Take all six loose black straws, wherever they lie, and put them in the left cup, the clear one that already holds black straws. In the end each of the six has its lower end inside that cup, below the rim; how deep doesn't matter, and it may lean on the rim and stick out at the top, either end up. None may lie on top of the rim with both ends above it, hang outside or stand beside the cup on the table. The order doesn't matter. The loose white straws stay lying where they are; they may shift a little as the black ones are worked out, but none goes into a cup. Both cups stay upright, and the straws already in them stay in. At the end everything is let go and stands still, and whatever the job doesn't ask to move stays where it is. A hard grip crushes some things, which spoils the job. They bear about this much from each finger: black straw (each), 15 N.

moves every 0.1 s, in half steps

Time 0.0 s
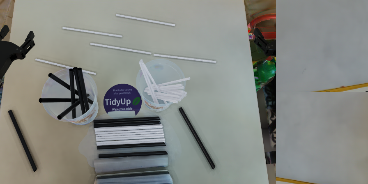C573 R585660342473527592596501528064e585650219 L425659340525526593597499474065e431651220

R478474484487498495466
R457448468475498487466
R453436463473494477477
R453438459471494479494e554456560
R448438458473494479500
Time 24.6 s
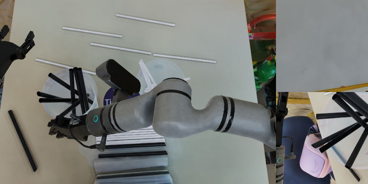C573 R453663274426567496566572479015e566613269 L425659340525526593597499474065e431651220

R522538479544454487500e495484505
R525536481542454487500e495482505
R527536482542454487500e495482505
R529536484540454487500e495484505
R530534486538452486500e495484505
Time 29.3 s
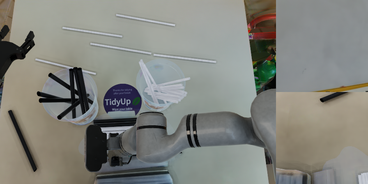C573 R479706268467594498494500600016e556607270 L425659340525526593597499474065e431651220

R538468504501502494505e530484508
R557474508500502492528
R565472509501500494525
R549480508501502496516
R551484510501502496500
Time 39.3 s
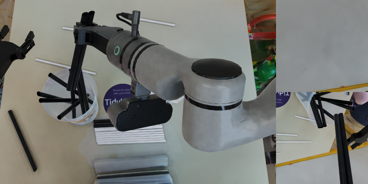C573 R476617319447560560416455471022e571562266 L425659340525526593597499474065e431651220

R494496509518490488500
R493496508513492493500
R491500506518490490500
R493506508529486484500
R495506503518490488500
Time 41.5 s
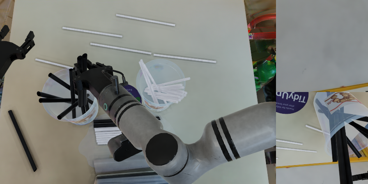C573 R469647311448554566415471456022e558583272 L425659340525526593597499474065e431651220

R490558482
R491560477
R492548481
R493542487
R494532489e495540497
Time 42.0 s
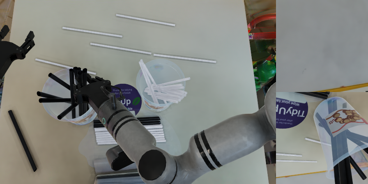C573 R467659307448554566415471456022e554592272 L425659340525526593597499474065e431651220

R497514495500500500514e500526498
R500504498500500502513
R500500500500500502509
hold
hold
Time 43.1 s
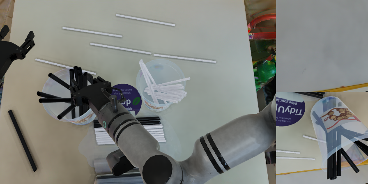C573 R468654305447554566415471456034e556591272 L425659340525526593597499474065e431651220

hold
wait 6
R504490507487508505500
R509480514473514510500
R512476526472518512500
R516484529470520512500
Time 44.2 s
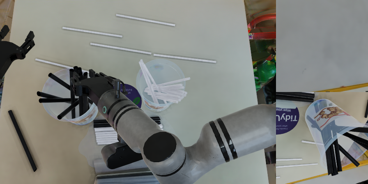C573 R469651307449561561414460468034e559587273 L425659340525526593597499474065e431651220

R515492521470522510500
R518496517470524510500
R513500505471522510500
R515504503471522508500
R518508496471524508500
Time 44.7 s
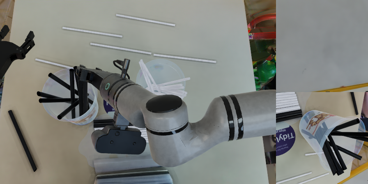C573 R473650310454572552415448498034e562584272 L425659340525526593597499474065e431651220

R519508492471526508500
R518514488471524506500
R518516486473526506500
R517518482473528506500
R516520478472526504500
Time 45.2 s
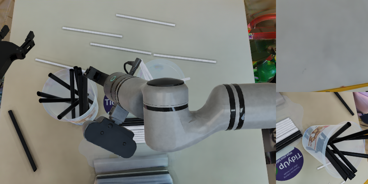C573 R477653306461582543422446531034e562584272 L425659340525526593597499474065e431651220

R515522476472526504500
R515522474472526504500
R515524472474526501500
R515526474476528501500
R511528473476528501500
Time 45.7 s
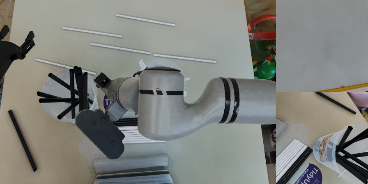C573 R481659299468590530437456564034e560586273 L425659340525526593597499474065e431651220

R511528473475528499500
R510530471475528499500
R508530472475530499500
R509534474477530497500
R507536476477530497500
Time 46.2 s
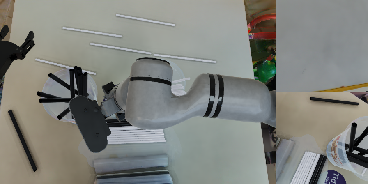C573 R484667293476596517458474587034e556590272 L425659340525526593597499474065e431651220

R503540477478528494500
R502542479478530494500
R497548478478530494500
R496552482480530492500
R493558487480530490500
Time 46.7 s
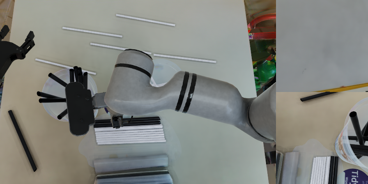C573 R484678290485599505485493599034e548595270 L425659340525526593597499474065e431651220

R490564490480530490500
R490568492489516494500
R492564491
R498556498
R500540502
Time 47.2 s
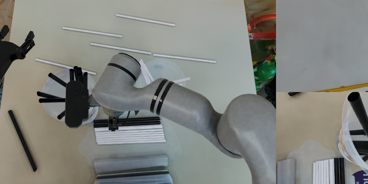C573 R482693290488599500494500600034e539603266 L425659340525526593597499474065e431651220

R500532498
R502530498
R502528498
R502524500e493502495
R502520500e493498497
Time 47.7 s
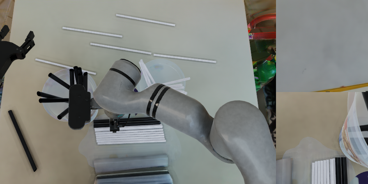C573 R483699290488599500494500600034e537605265 L425659340525526593597499474065e431651220

R498514498
R498516498
R500518498
R499512496
R499506496
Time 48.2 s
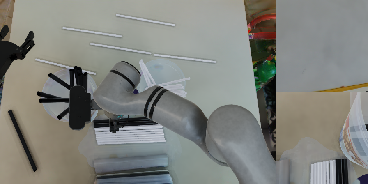C573 R482702290488599500494500600034e535606264 L425659340525526593597499474065e431651220

R502504498
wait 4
R500514502
R500524502
R498518498
R497514496
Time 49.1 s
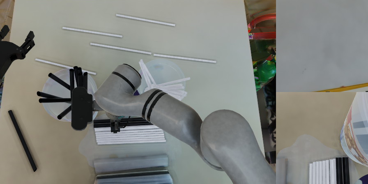C573 R483706291488599500494500600034e533609262 L425659340525526593597499474065e431651220

R498514498
R497510496
R497504496
R497504496
R498502500500500500520
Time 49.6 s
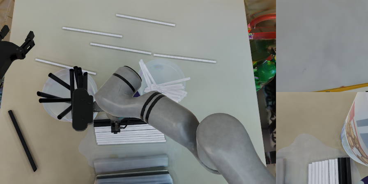C573 R483708291488599500494500600034e532610261 L425659340525526593597499474065e431651220

R498500498500500502520
R498498498498500502513
R503498505e496494501
hold
R495498497
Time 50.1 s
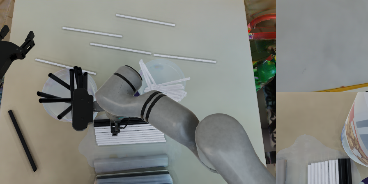C573 R482708290488599499494500600054e532609261 L425659340525526593597499474065e431651220

hold
R502490502
R500482502
R500486500500500500495
R497490496500500500495
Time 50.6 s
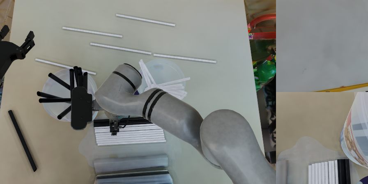C573 R482705290487599499495500600052e534608262 L425659340525526593597499474065e431651220

R500496498500500498494
R500498502502500498494
R497500495500500500494
R499502496500498500494
R502502502500500500494
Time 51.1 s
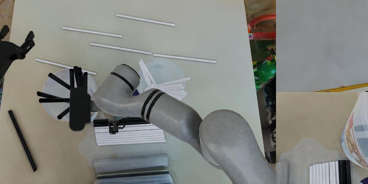C573 R482705290488599499494500600042e533607262 L425659340525526593597499474065e431651220

R502502502500500500494
R500500498500500500494
R500500498500500500494
R500500500500500500494
hold
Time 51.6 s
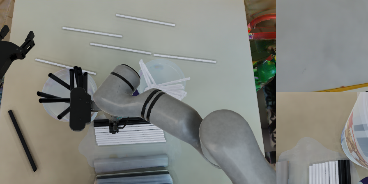C573 R482705290488599499494500600032e534607263 L425659340525526593597499474065e431651220

hold
hold
hold
R483502497498500511500
R465504497498498521500
R471508500498500521500
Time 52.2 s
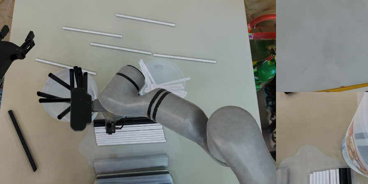C573 R478705290481598499493500600031e536608264 L425659340525526593597499474065e431651220

R482512500499502516500
R492512502500500508500
R500510502
R497508496498500500495
R497506495498500500495
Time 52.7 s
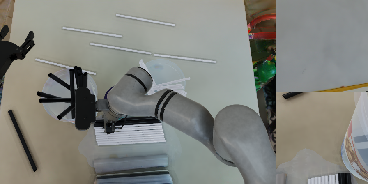C573 R476708290474596498494500600029e539611264 L425659340525526593597499474065e431651220

R497502496500500500495
R497500496500500500495
R498502498500500500495
R500502500500500500495
R500500498500500500495
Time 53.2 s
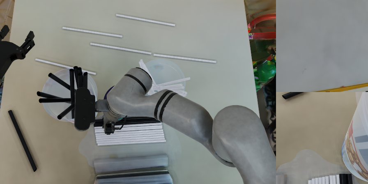C573 R476708290474596498494500600022e539611264 L425659340525526593597499474065e431651220

R498500498500500500495
R500500502500500500495
R500500500500500500509
R514502499500500492500
R529502500501500484500
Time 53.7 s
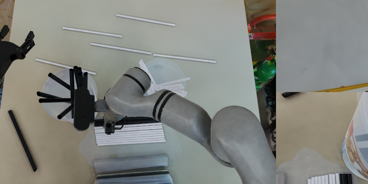C573 R477708290477597498494500600020e538611264 L425659340525526593597499474065e431651220

R541504502502500479500
R547504500502498479500
R553504501502498479500
R554502503502500479500
R546500505501500484500e492486502
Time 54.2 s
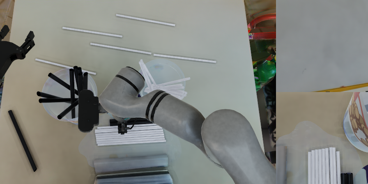C573 R489709290494600500494500600020e535609263 L425659340525526593597499474065e431651220

R536500505501500487500
R519496502501500494514
R506494501500500498510
R502484502500500500506
R500474500
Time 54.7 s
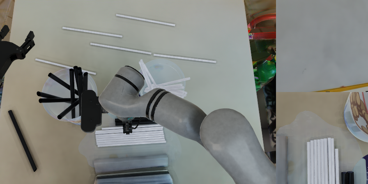C573 R493708290498600500494500600030e535607264 L425659340525526593597499474065e431651220

R515472483501500504500
R530476459500500510500
R551480461500498510500
R559482471502500508500
R550486475502502508500
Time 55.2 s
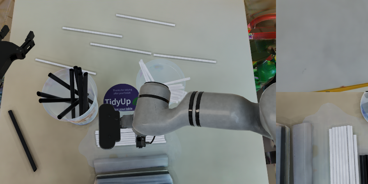C573 R502702279491600499494500600030e557599272 L425659340525526593597499474065e431651220

R554486483500500508500
R563486489500500508500
R566488492501502506500
R566484503501502506500
R568482514500502508500e590498483
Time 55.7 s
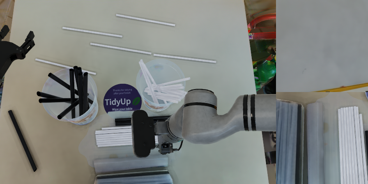C573 R517699276484599498492500600030e576595271 L425659340525526593597499474065e431651220

R570482520499504506500e589500477
R567482527499504506500
R559478537499502506500
R556480541501504506500
R538486527501506504500
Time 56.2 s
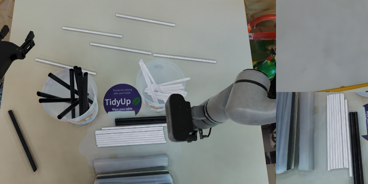C573 R530694283479598498492500600030e593594266 L425659340525526593597499474065e431651220

R530488524499504504500
R522486528
R524490528500504502500
R519490521
R518492517498502502500
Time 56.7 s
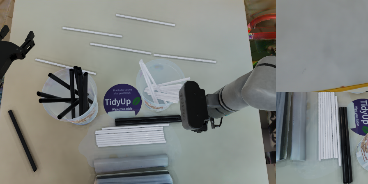C573 R536692289477597499493500600030e597593264 L425659340525526593597499474065e431651220

R513494514
R511494512
R509494512500502502500
R509494512
R511494512
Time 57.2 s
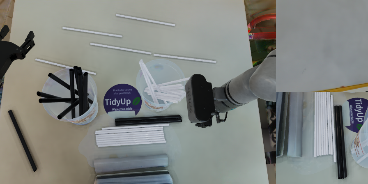C573 R539690291475597498493500600030e599593263 L425659340525526593597499474065e431651220

R506496509
R503498504
hold
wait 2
R480512500499500513500
R457528501499500525500
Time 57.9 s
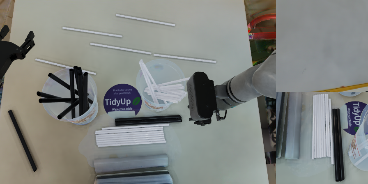C573 R537691293469595499493499600030e600596262 L425659340525526593597499474065e431651220

R454540495498502527500
R458540495496502528500
R467540497496504528500
R471542496496504528500
R480546494497502517500
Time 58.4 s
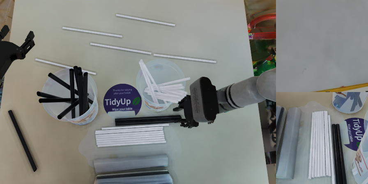C573 R529702293448585497494499600030e601610257 L425659340525526593597499474065e431651220

R487548495497502505500
R489532496
R495522497
R498514498
R500510498
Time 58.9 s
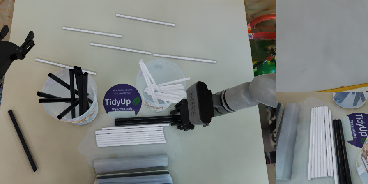C573 R527708292447585497494500600030e599616256 L425659340525526593597499474065e431651220

R498506500500500500495
R500506500500500500495
R498504498500500500494
R500502500500500500494
R500502498500500500494
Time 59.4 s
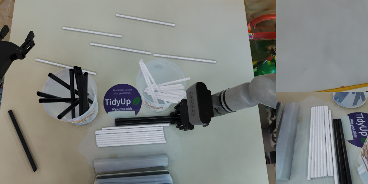C573 R527709293447585497494500600023e599616256 L425659340525526593597499474065e431651220

R500502498500500500494
hold
hold
hold
R502488498500500500507
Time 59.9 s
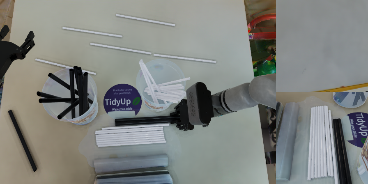C573 R527708292447585497494500600021e599616256 L425659340525526593597499474065e431651220

R502474498
R511450492
R513430485
R513454493
R511486504
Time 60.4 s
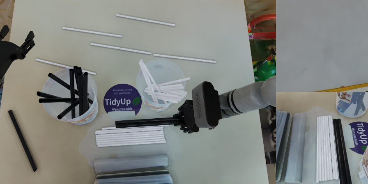C573 R528698289447585497494500600020e604609255 L425659340525526593597499474065e431651220

R503498504
hold
hold
hold
hold
hold
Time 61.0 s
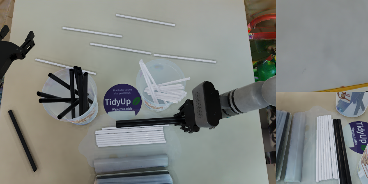C573 R529698289447585497494500600020e605608255 L425659340525526593597499474065e431651220

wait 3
R483494477510492500500
R465488452522484499500
R472492455520484498500
R471486467518486498500
R456476466522484497500
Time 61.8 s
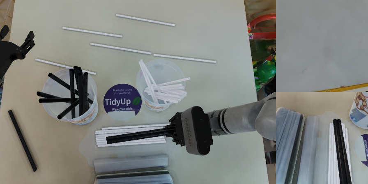C573 R522696281448585503486487598020e607605254 L425659340525526593597499474065e431651220

R449474464522482499500
R439458480526478499500
R427444491530476496500
R421426513534472495500
R428422529533472493500
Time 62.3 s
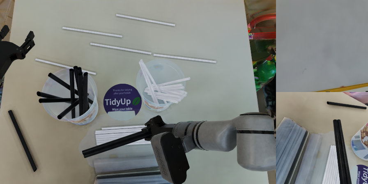C573 R504681279449585516466463587020e597598263 L425659340525526593597499474065e431651220

R439416539531476493500
R447412538529476494500
R461406537531476491500
R469404537530478490500
R474404534530480490500
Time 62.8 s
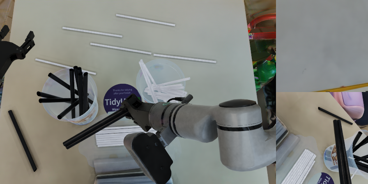C573 R493660288451583527448447567020e586583269 L425659340525526593597499474065e431651220

R476402534530480490500
R481406535530480488500
R483410534528480486500
R483418536528480486500
R484422540528482486500
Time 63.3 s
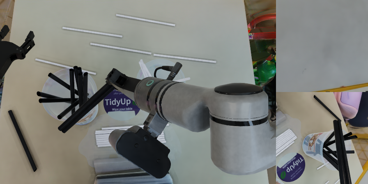C573 R488634298454579541429440537020e578566266 L425659340525526593597499474065e431651220

R484432542527482484500
R484438542527482484500
R484448540527482484500
R484456540525482484500
R486468540525482483500
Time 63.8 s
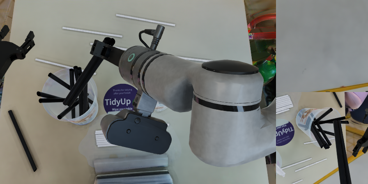C573 R484619310458574553416446508020e572560265 L425659340525526593597499474065e431651220

R488474539526484480500
R490484529523486481500
R492494518516488487500
R495498513512492489500
R495498513511494492500
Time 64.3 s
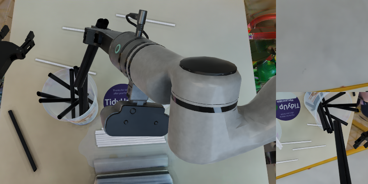C573 R482616316461570560410457491020e567558264 L425659340525526593597499474065e431651220

R493500506507494494500
R495504507510492490500
R494504509517488482500
R491504508517490484500
R494504501509494492500
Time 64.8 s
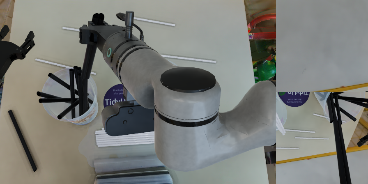C573 R481616318464566565407468481020e564558264 L425659340525526593597499474065e431651220

R498504498
hold
hold
R500504498
R500504498
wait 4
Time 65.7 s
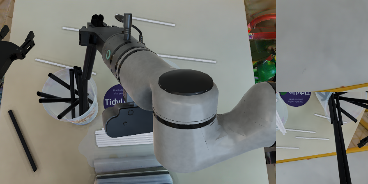C573 R481616318464566565407469480020e563558264 L425659340525526593597499474065e431651220

hold
hold
hold
R494526489
R487552476
R488550474
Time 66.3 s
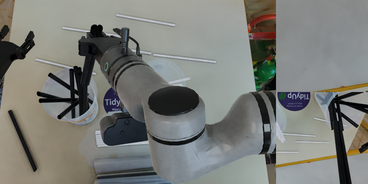C573 R480623315464566565407468481021e561560265 L425659340525526593597499474065e431651220

R486550481
R484558483
R481570477
R487544486
R487546486
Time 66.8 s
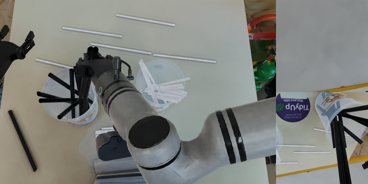C573 R476636311464566566407469480021e555566267 L425659340525526593597499474065e431651220

R483556485
R481570477
R487544484
R487546484
R483558485
